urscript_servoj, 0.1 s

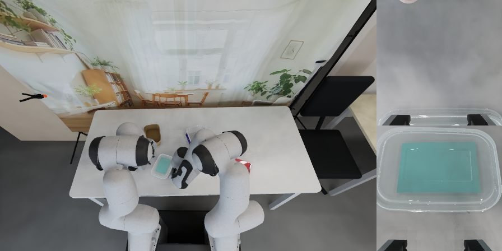R joints 15 25 17 -151 -17 185 22, 344 65 44, 8 22 -97, 94 -33 0, 48. L joints -7 17 7 -149 -41 156 14, 397 230 49, -7 -23 -97, 94 -33 1, 47. Camera -148 -40 1255, 57 2 -82, 2 -100 -1
servoj([0.2681, 0.4288, 0.3013, -2.6298, -0.2957, 3.2332, 0.3807]) # right
rq_move(99) # right
servoj([-0.1281, 0.3011, 0.1261, -2.5966, -0.7208, 2.7256, 0.2372]) # left
rq_move(101) # left

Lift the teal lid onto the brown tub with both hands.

servoj([0.3268, 0.4930, 0.2506, -2.5907, -0.2845, 3.2660, 0.3895]) # right
rq_move(91) # right
servoj([-0.0980, 0.3887, 0.0971, -2.5411, -0.7656, 2.7439, 0.2972]) # left
rq_move(98) # left
